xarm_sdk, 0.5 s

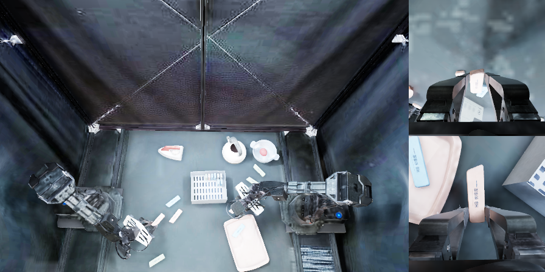R 21 -175 51, -11 32 -94, 79 60 11, 21. L -76 216 52, 26 -40 -88, 60 78 -18, 20. Camera -211 -2 1252, 44 0 -90, 1 -100 1
right.set_servo_cartesian([20.8, -174.7, 51.0, 173.1, -18.4, 129.3])
right.set_gripper_position(285)
left.set_servo_cartesian([-75.6, 215.5, 51.6, -168.7, 26.5, 147.5])
left.set_gripper_position(279)

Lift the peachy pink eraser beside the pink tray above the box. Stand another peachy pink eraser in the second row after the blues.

right.set_servo_cartesian([25.5, -172.2, 90.4, 161.9, -23.6, 132.4])
right.set_gripper_position(0)
left.set_servo_cartesian([-66.8, 206.7, 76.6, -159.1, 22.3, 157.6])
left.set_gripper_position(0)
